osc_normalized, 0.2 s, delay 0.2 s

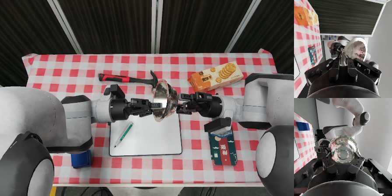R 449 -103 264, 0 94 33, -1 -33 94, 79. L 447 -48 226, -1 -98 20, 1 20 98, 9. Camera 194 -18 897, 39 1 -92, -1 -100 -1

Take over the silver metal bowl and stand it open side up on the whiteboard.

[-0.007, -0.040, 0.000, 0.012, 0.009, 0.001, -1.00, 0.000, -0.001, 0.006, -0.019, -0.003, 0.000, 1.00]
